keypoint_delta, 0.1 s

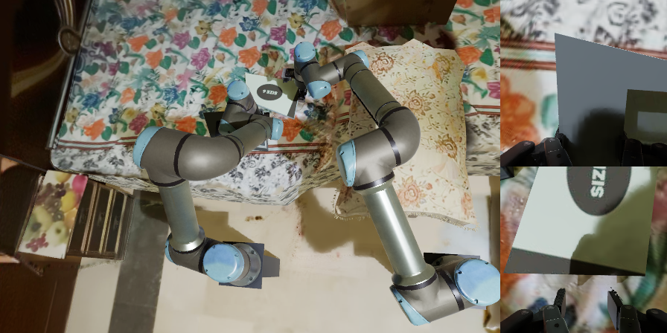R -99 1326 745, -12 99 2, 21 0 98, 48. L -302 1314 613, 0 100 -1, -100 0 0, 53. Camera 1372, -24 92 30, 97 25 0

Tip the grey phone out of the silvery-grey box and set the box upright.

R500500500499499496501500505 L500496500540499500460500500
